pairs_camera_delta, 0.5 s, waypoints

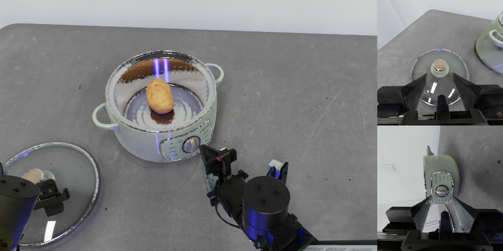R 31 65 574, -47 -53 71, 13 75 65, 51. L -297 127 541, -26 -17 95, 94 -27 20, 66. Camera 606, 0 -58 -81

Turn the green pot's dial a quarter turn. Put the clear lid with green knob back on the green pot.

R: position x=-18 y=-17 z=+28 rotation rx=+0.0 ry=+0.0 rz=+0.0 grip=+1 | L: position x=-13 y=-10 z=+56 rotation rx=+0.1 ry=-0.2 rz=+0.2 grip=+1
